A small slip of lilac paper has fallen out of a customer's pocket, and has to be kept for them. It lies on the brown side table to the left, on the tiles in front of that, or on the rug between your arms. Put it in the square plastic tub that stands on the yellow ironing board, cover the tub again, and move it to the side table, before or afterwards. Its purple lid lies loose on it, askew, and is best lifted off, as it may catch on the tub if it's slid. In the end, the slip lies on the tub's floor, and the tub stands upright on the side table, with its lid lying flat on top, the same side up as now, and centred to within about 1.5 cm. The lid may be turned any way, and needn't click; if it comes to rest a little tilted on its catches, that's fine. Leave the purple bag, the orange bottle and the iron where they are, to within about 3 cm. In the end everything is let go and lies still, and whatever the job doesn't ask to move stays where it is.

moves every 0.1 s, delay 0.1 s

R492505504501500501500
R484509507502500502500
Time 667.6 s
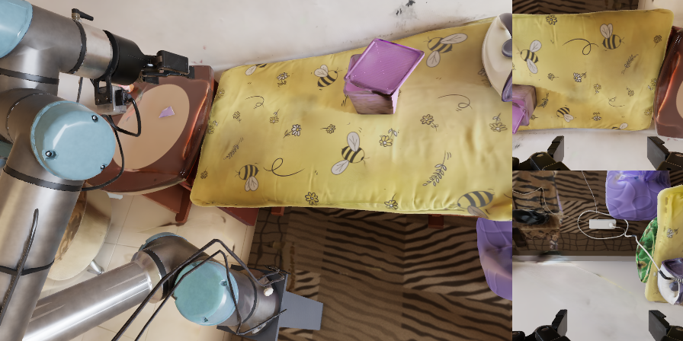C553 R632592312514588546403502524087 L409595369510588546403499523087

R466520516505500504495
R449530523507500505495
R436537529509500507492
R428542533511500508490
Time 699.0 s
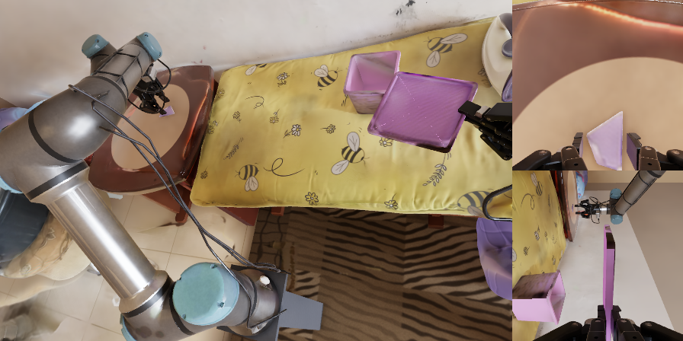C553 R527635335438501578500400501009 L320680442500600500490500401050

L499513499
L499510499
L499508499
L499507499
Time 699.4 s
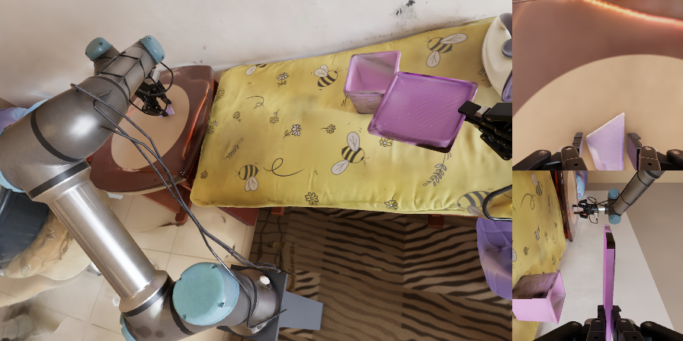C553 R527635335438501578500400501009 L320683442500600500490500401050

L500506499
L500505499
L500503499
hold
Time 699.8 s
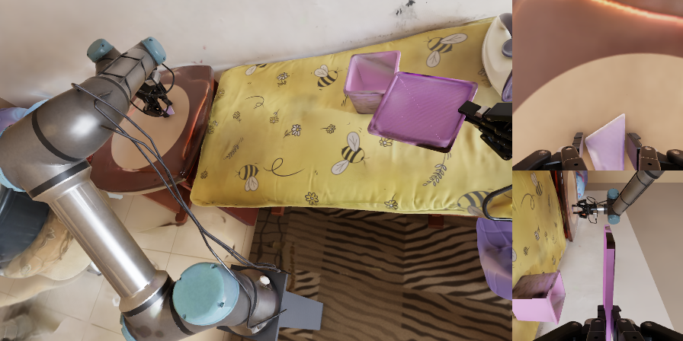C553 R527635335438501578500400501009 L319684442500600500490500401050

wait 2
L500497500
L500494500
L500494500
L500494500
L500496500
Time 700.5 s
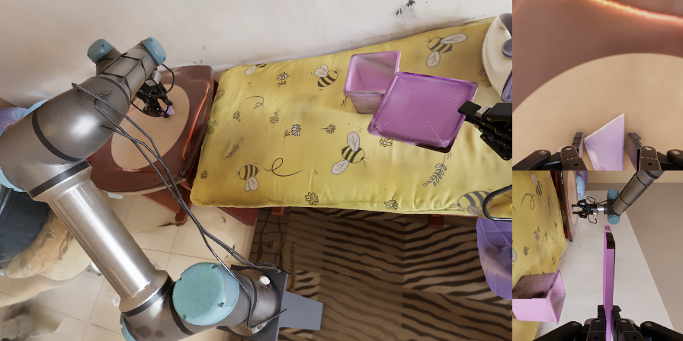C553 R527635335438501578500400501009 L320684441500600499490499401051

L500498501
hold
hold
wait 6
L500500500500500500490
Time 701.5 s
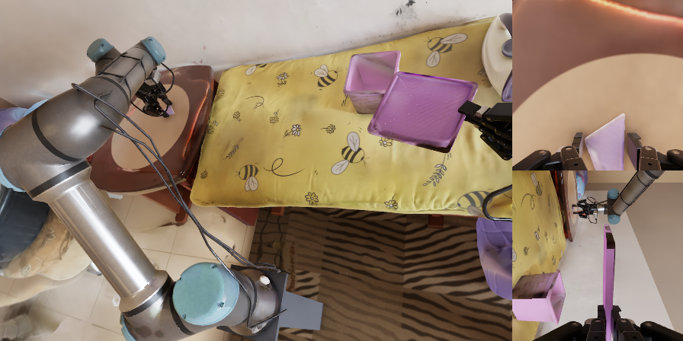C553 R527635335438501578500400501009 L319684442500600499490499401051

L500500499500500500490
L500501499500500500490
L500501500
L500501500500500500495
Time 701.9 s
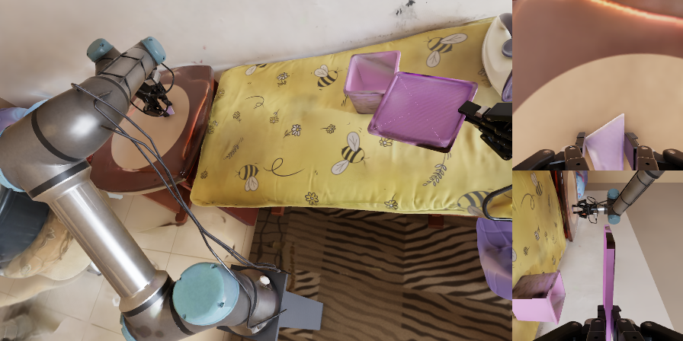C553 R527635335438501578500400501009 L320684442500600500490500401044

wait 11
L500492500
L500484500
L499465500
L499447501
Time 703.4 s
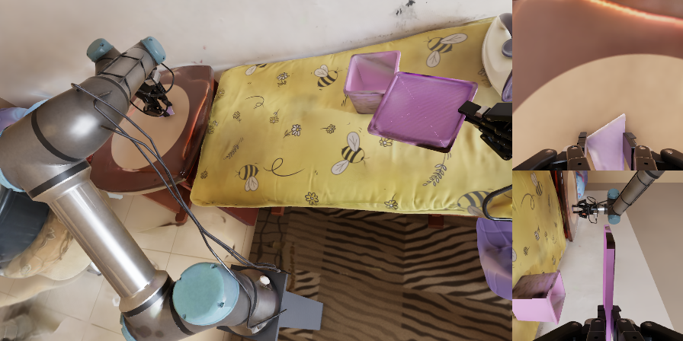C553 R527635335438501578500400501009 L320683441500600499490499401042

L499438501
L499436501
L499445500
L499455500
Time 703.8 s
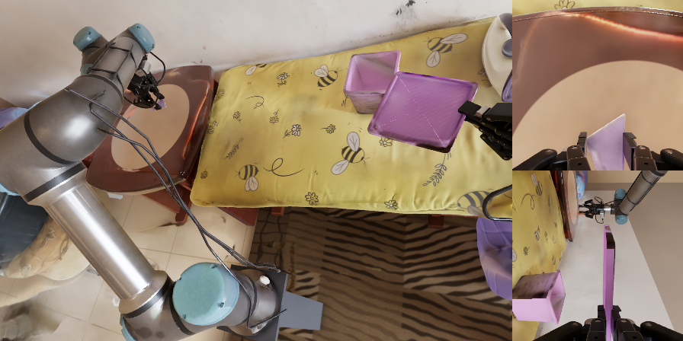C553 R527635335438501578500400501009 L320671442500600499490499401041

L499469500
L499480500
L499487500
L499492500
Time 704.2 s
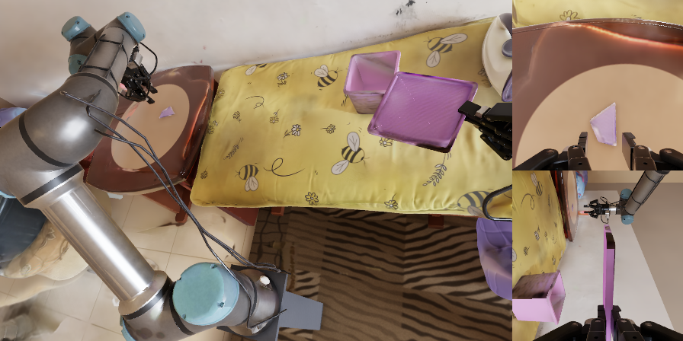C553 R527635335438501578500400501009 L319663442500600499490499401040

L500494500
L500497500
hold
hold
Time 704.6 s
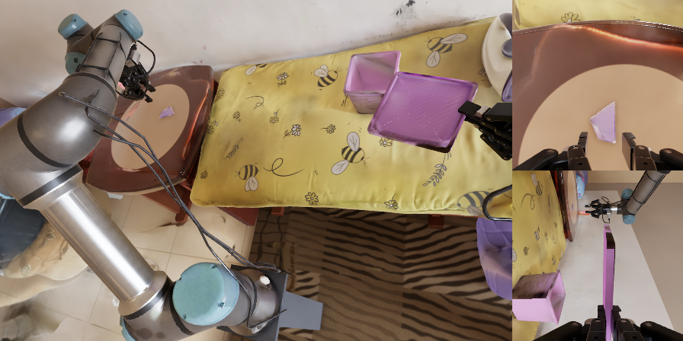C553 R527635335438501578500400501009 L319661442500600499490499401040

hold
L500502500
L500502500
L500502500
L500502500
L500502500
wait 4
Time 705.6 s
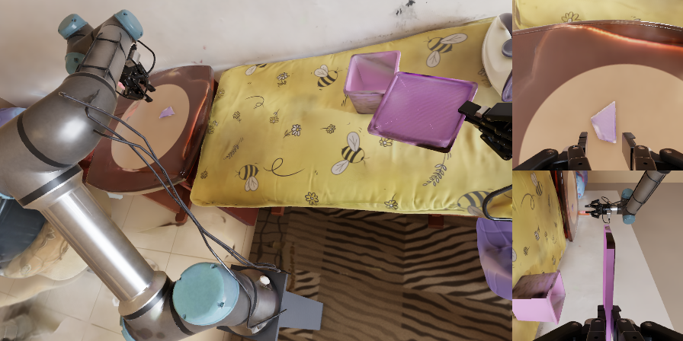C553 R527635335438501578500400501009 L319661442500600500490500401040

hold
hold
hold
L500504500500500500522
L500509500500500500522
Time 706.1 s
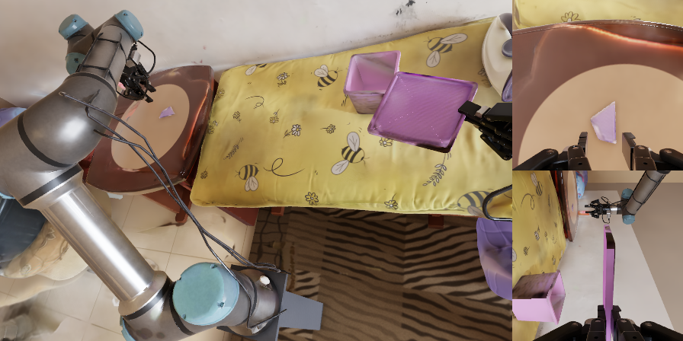C553 R527635335438501578500400501009 L319662442500600499490499401040

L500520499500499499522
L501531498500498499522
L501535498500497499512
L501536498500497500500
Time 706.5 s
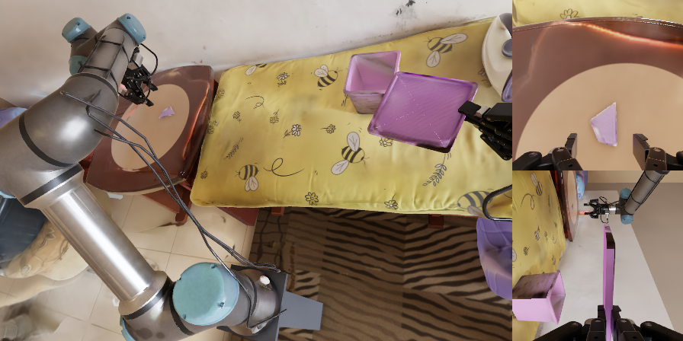C553 R527635335438501578500400501009 L319665442500600499490499400062

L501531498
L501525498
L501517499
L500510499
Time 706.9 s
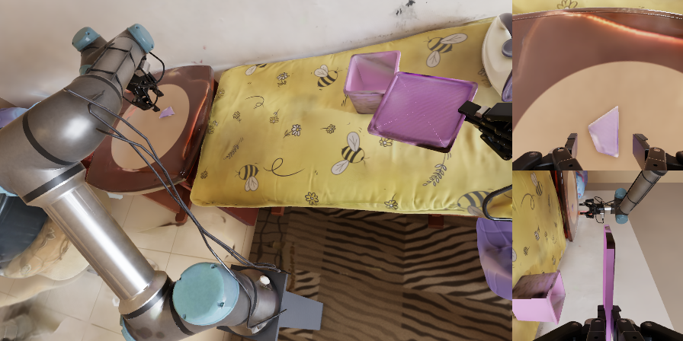C553 R527635335438501578500400501009 L319673441500600499492499400062

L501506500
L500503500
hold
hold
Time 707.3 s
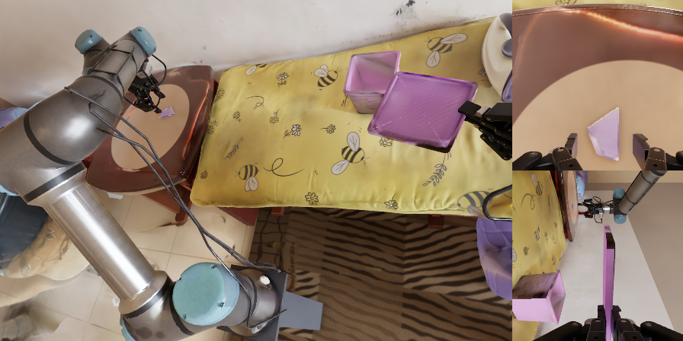C553 R527635335438501578500400501009 L319675441500600499493499400062

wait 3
L501505500500499500488
L501509499500498500488
L501516499500498500488
L500521499
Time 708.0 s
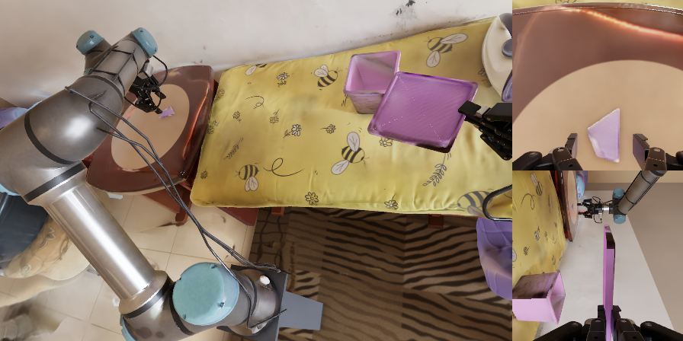C553 R527635335438501578500400501009 L320676441500600499493499400059

L500522499500499500495
L500521499
L500517500
L500513500
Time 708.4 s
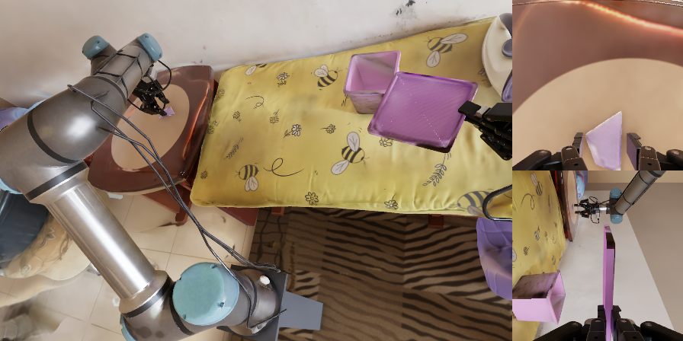C553 R527635335438501578500400501009 L320681441500600499494499400050

L500510500
L500507500
L500505500
L500504500
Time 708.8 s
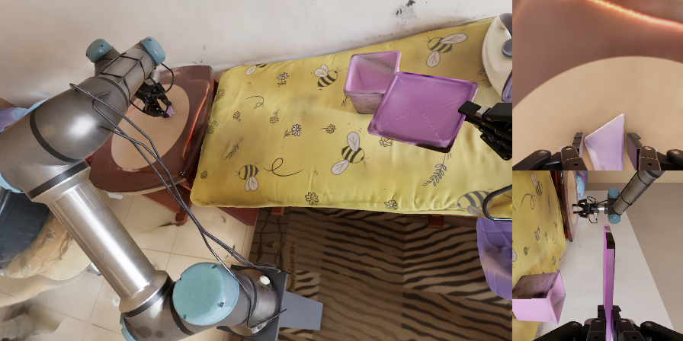C553 R527635335438501578500400501009 L320684441500600499494499400050

L500502500
hold
hold
hold
